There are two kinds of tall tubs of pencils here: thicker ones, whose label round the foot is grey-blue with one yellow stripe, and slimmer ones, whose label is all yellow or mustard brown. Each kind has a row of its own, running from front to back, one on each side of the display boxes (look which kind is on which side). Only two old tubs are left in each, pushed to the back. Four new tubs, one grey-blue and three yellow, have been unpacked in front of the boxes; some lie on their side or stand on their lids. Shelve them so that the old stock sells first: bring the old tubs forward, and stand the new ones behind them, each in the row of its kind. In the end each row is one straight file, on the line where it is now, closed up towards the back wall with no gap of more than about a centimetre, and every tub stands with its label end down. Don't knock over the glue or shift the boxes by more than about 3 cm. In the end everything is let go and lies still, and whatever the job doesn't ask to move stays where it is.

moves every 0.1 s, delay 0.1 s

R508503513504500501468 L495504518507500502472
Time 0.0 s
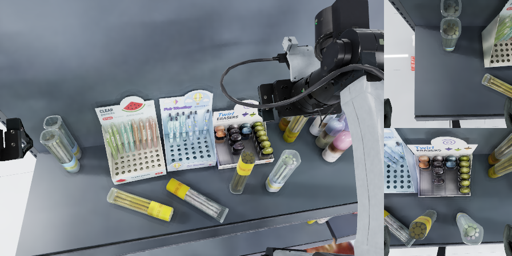C554 R548601339493589546599500515098 L412599316492588547599500517098

R516506526507500501468 L490507537514500505472
R532516540511500502483 L488518550520500506485
R542522550514499503500 L489521557525500507500
R551528554517498503500 L492524552526500507500
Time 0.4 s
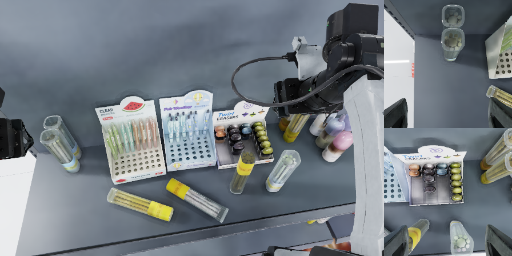C554 R556605345495587550599500510067 L410608323491585552599501516071

R554528556520496502500 L493522549526499507500
R551527551521493500500 L494517540523499506500
R548526547521492499500 L495514534519499504500
R539523539519491498500 L496510525513499502500
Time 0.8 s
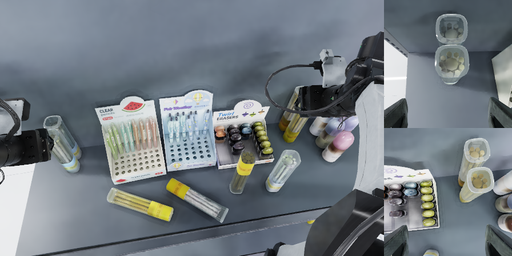C554 R575619357494581559600503506067 L410624333489577563599502515070

R532521532516491498500 L498510518508499501500
R517518524511492499500 L499504513506499501500
R506516517506494500500 L500501509504499500500
R498509511504495501500 L500497507503499500500
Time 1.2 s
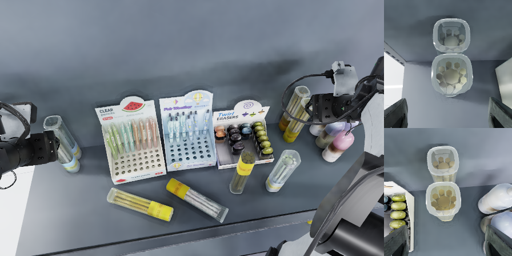C554 R586629365493575566600501510067 L410629337488573567599502516070

R497503507503496501500 L499496506503499500500
R497500505503497501500 L500497505
R496500503502497502500 L500497505
R496501502502497502500 L500498504
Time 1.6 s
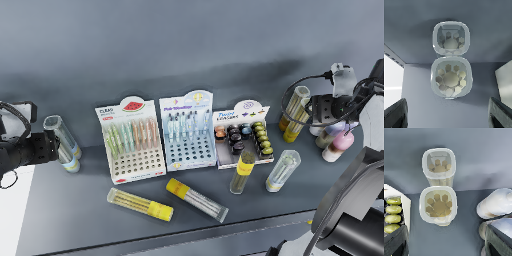C554 R587630366493573568599500511067 L410628338488572568599502516070

R495502502501497502500 L500499503
R496502502501498502500
R497501501
hold
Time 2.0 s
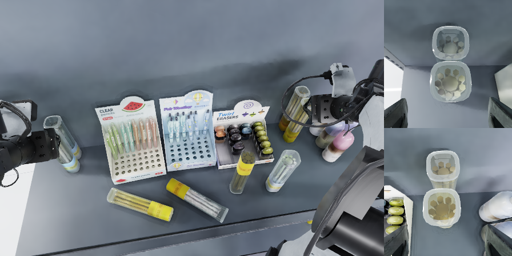C554 R586630367491572568599501513067 L410628338488572569599501516070

hold
hold
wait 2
R500505509501499499500 L499504509502500501500
R499510518502499498500 L498508519504500501500
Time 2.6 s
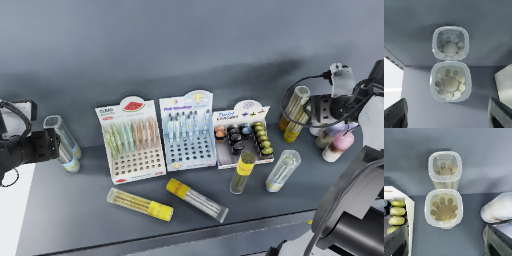C554 R586630367490572569599502513067 L410628339487571569599501516070

R497517523 L497516524
R493521524500499499500 L497523523501500500500
R494517517499500500500 L498520515499500500500
R498513512 L499516509499500500500
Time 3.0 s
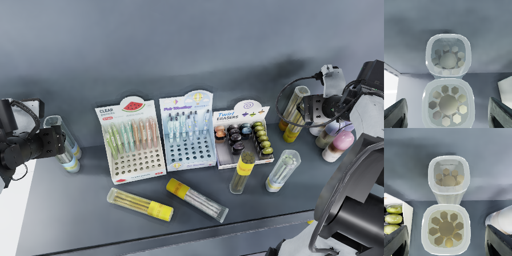C554 R584636373487572568599502517067 L409634345488571569599501516070

R501506506 L499507503
R502502503 L499504501
R502501502 L499502500
R501501502 L500503499
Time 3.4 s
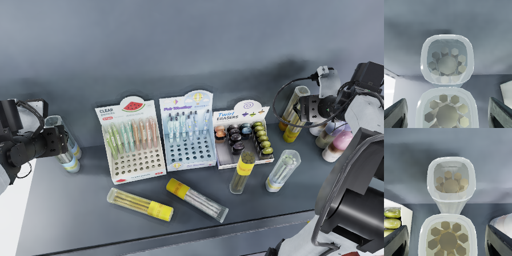C554 R583638374487571569599502517067 L409636347488571569599502516070

R501501501 L500504499
L500504498
L500503499
L500502499
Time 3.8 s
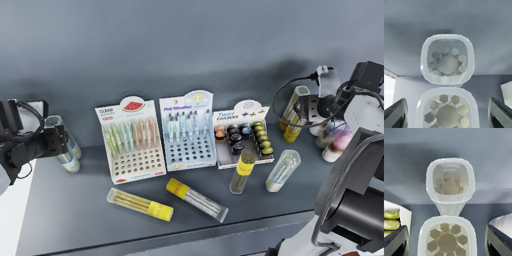C554 R583639375488572569599502516067 L409636347488571569599502516070

hold
hold
hold
hold
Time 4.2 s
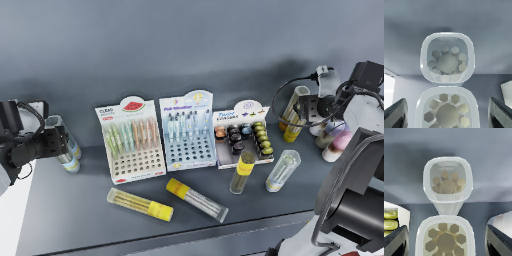C554 R584639375489572568599501515067 L409637346488571569599502516070

hold
R500500500500499500460 L500500500500500500460
R500500500500499500460 L500500500500500500460
R500500500500499500460 L500500500500500500460
R500500500500499500464 L500500500500500500460
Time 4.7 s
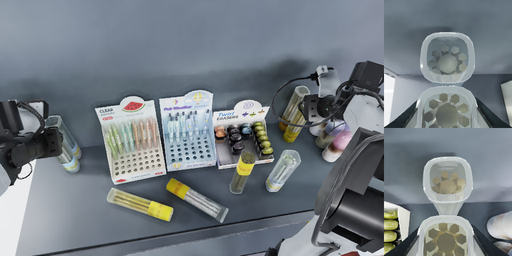C554 R584639375489572568599501515037 L409637346488571569599502516041

R499500500500500501464 L500500500500500500460
R500500500500500501464 L500500500500500500460
R499491498499499501490 L501492498499500500490
R499483497498499501490 L501484496498500499490
R500478492 L503479489
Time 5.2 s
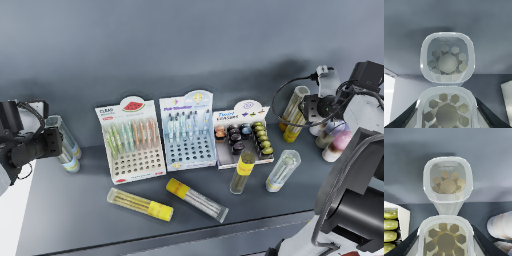C554 R583639374489573568599502515038 L409637346488572569599502516042

R501474489501499501490 L504474482
R503479475 L506475467502501500490
R504480462503498500490 L508475454504501501490
R506479447505498500490 L510487444504502501490
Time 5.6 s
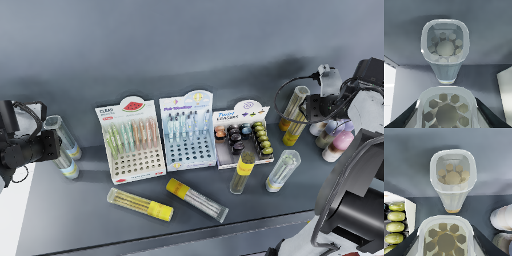C554 R583637370487575565599504515038 L410633340488574567599501516042

R505482439504497500490 L510502441
R503485436504496500490 L509510452
R502487437504495500490 L508511464500503500490
R501495442504495500490 L506507481501503500490
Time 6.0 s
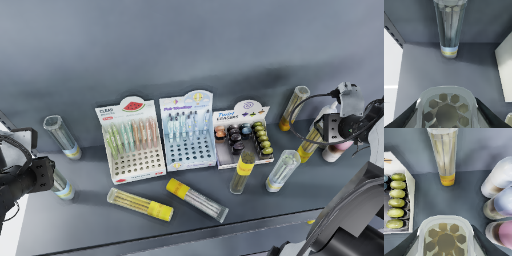C554 R588634352489574566599504512038 L412634323487572568598501518042

R500501448504494499490 L504505491501503501490
R497506461504494499490 L502500498502503501490
R495506472504494498490 L501498500502503501490
R493503485504495498490 L502497499502503500490
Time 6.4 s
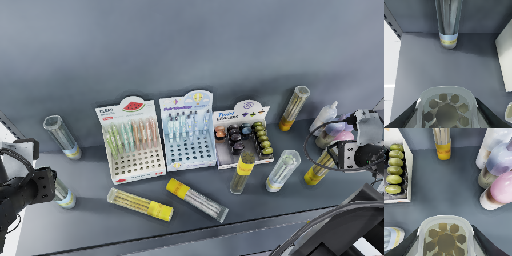C554 R592637336489574566599504512038 L413637320487572568598501517042

R492501493504496499490 L502497499
R493497497504497500490 L502497499
R494497498504498500490 L502498499
R495496498503498501490 L502497499
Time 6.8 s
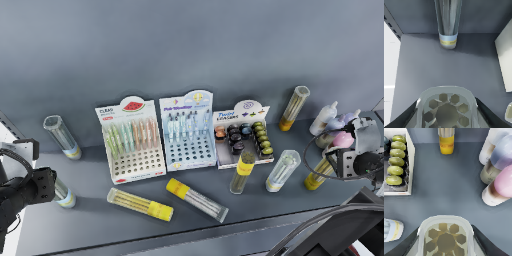C554 R591639333489574567599502515038 L413637320488572568599501516042

R495496498503499501490 L502498500
R495496498 L501498500
R495497498 L500498500
R495497498 L500498500
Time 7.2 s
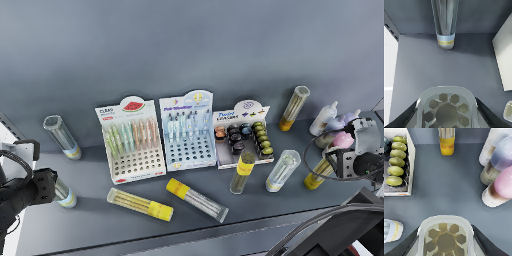C554 R591639333488573567599501516038 L414637319489571569599501515042

R496497498 L500498500
R497497499
R499497500
R500497500
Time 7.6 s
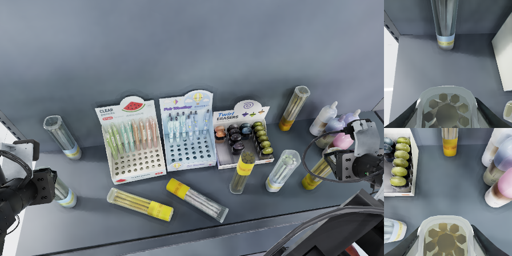C554 R590639333487572568599503516038 L414636319489571569599501515042

R500498500
hold
hold
hold
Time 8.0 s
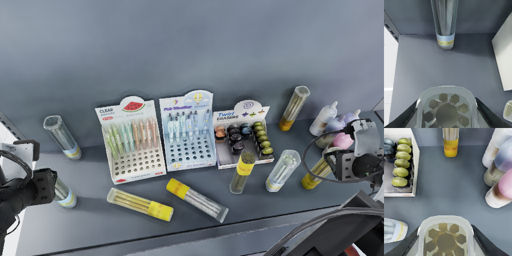C554 R589638333487572569599503516038 L414636319489571569599501515042

hold
hold
L499498500
L499499500
L499498501
L499498501
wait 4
R501500501500500499530 L499499501500500501529
R501500500500500500530 L499499501500500501529
R501500501500500499527 L500499501500500500526
R501500500
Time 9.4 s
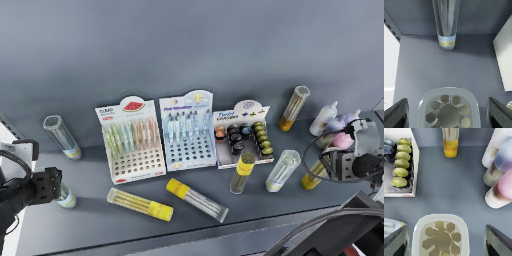C554 R589638333487572569599502516066 L413636319488571569599502515069

hold
L500502499
L500502499
R500488497499500501500 L502491495498500499500
R499475493498499502500 L504479491497500499500
R502465498499499501500 L502467495499501500500
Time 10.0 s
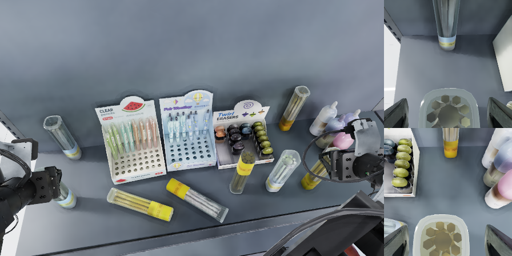C554 R590636333487572569599502516066 L413634319488571569599502515069

R502463502500499500500 L501463499501501500500
R500474519502498500500 L497471514503501501500
R501484533503497499500 L494479529505502501500
R499494557505498500500 L490493548505502501500
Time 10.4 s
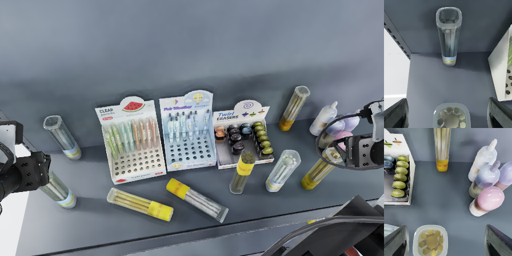C554 R593624334491570571599496517066 L413621321487567573599503515069

R499498575507500500500 L488498563508503501500
R498502583508503502500 L489504563509503501500
R499504583508507502500 L490503557510502502500
R500508572506510503500 L494504541507501501500
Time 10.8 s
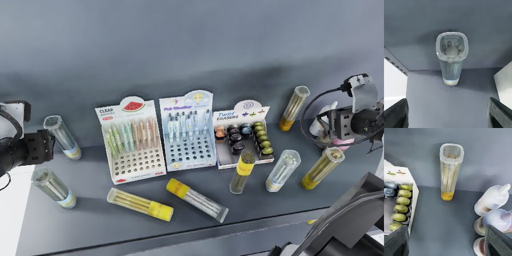C554 R588624357484565574597496525066 L408625338489567573599503513069

R499510561505510504500 L498506529504501500500
R501512543502510504500 L499502517503500499500
R502514531500508504500 L500499510503500499500
R504509519499507502500 L500495506503499499500
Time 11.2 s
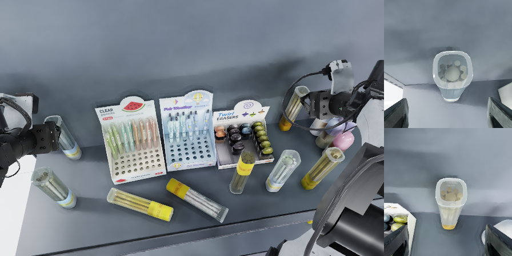C554 R584628373483562577598500521066 L408628346490566574599503511069

R506505513499505501500 L500495505503500500500
R506502509500504500500 L500496504
R506502509500504499500 L500497504
R505505507499504500500 L501498503
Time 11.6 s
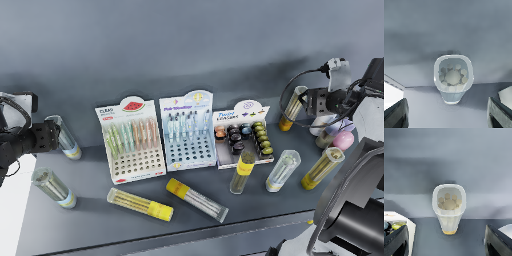C554 R584629375484562577598502519066 L407628347489565575599503512069

R505505507499503500500 L501499502
R504504506
R503502504
R501500502
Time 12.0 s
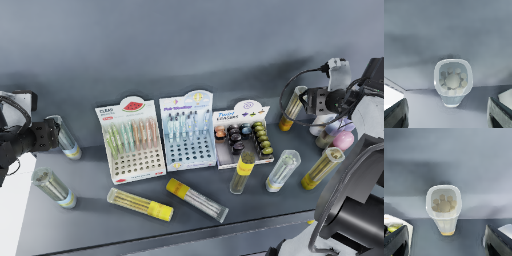C554 R585630376486562577599502516066 L407627347489564576599503512069

hold
hold
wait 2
R498504509501499499500 L501504510501499500500
R495507518502498498500 L500508520503498501500
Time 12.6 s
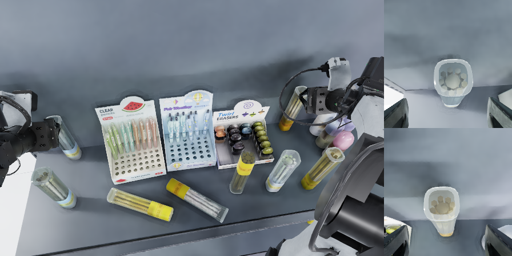C554 R585630377487562577599502516066 L407627348489564576599502512069

R493513524502498499500 L500515526502497500500
R493517525501498499500 L497517525502497501500
R496514518500499500500 L495514518501497501500
R499510513499500500500 L494509512500497501500
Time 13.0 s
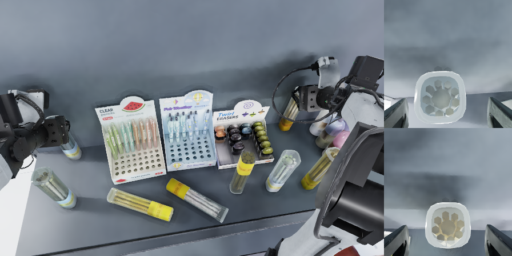C554 R582635384484562577598501519066 L409634355491565576599500511069

R500503507 L494502506501497501500
R501500503 L495498503501497501500
L495496502501498502500
L496497501
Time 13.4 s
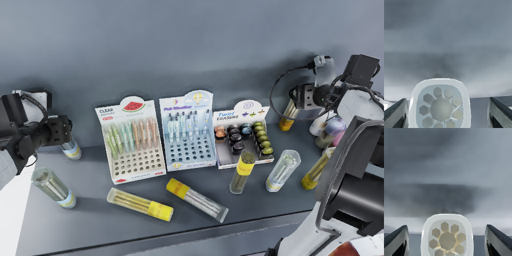C554 R582636386484562577598501519066 L409636357491565576599500512069

L496497501
L496498500
L496498500
L497498500
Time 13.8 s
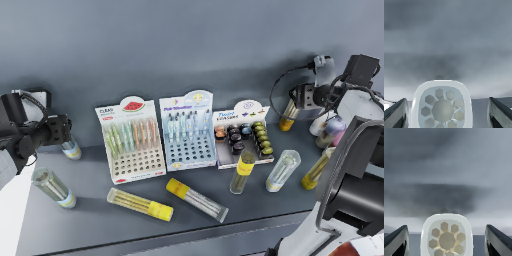C554 R582636386485562577598501519066 L409636357490565576599501513069

L499499500
L499499500
hold
hold
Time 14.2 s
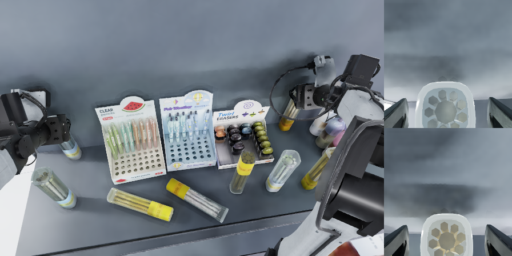C554 R582636386485562577598501519066 L408635357489564576599501514069

hold
R500501500500500500460 L500500500500500500460
R500502500500500500460 L500500500500500500460
R500501500500500500460 L500500500500500500460
R500501500500500500464 L500500500500500500460
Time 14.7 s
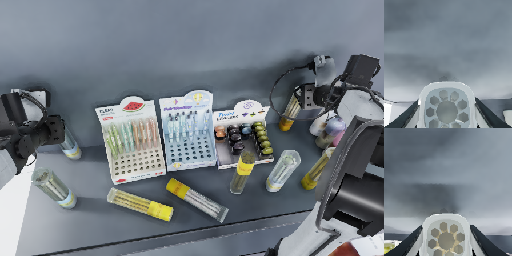C554 R582636386485562577598501519038 L408635357489564576599502514041

R500501500500500500464 L500500500500500500460
R500501500500500500464 L500500500500500500460
R500492498 L501492498
R499484496499500501490 L501484497498500499490
R500479491 L502479489499500499490
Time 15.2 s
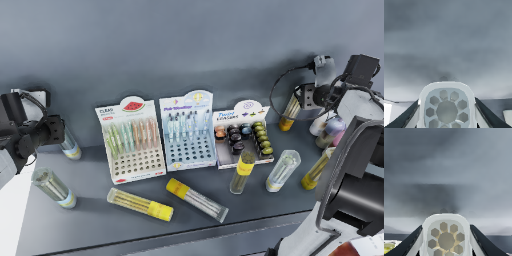C554 R582636386485563576598501519038 L408635357489565575599501514041

R501474485 L503476482501499500490
R503476470 L505488465
R503477455 L507499454501498500490
R505477441504500499490 L506513452
